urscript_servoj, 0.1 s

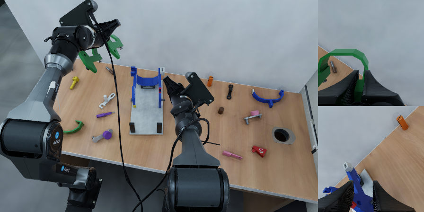R joints 8 73 -33 63 0 -10, 346 -88 153, 82 15 -56, -32 -68 -65, 27. L joints 3 78 -73 -6 37 -30, 410 178 293, 80 0 -60, 36 -80 48, 10. Camera -178 -117 807, 56 11 -82, 20 -98 1
servoj([0.1331, 1.2743, -0.5732, 1.0910, 0.0072, -0.1709]) # right
rq_move(181) # right
servoj([0.0573, 1.3679, -1.2722, -0.1015, 0.6417, -0.5182]) # left
rq_move(227) # left

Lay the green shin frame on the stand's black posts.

servoj([0.1690, 1.2560, -0.5576, 1.0988, -0.0726, -0.3027]) # right
servoj([0.0167, 1.3422, -1.3210, -0.1961, 0.6996, -0.4902]) # left
rq_move(255) # left
